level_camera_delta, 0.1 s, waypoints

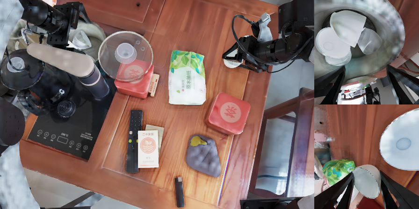R 239 580 292, -51 82 24, 82 55 -13, 56. L -204 543 336, 39 91 14, 16 -21 96, 91. Camera 626, 2 97 25, 100 -2 0

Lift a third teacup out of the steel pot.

R499503501500500500495 L500495495493497498501
